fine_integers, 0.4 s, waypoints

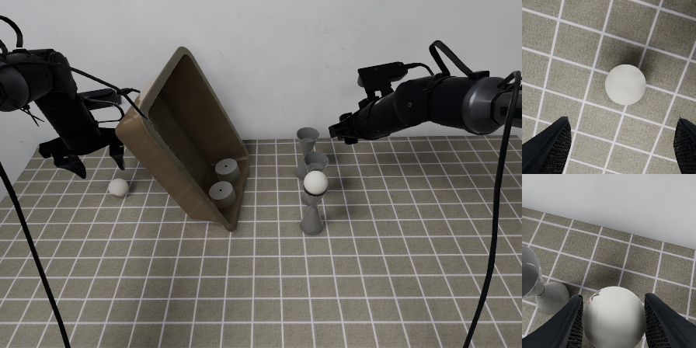R 514 -153 128, 64 18 -75, 27 -96 0, 39. L 464 338 100, 14 4 -99, 26 -96 -1, 65. Camera 17 20 535, 69 1 -72, -1 -100 -3
51434,-15302,12844,-28247,-3884,-10660,3886,46350,33772,10045,-30814,-4144,-2192,6502

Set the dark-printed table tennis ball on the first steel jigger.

47948,-10094,16169,-27412,-5375,-10922,3556,46350,33792,10057,-30803,-4147,-2206,6576
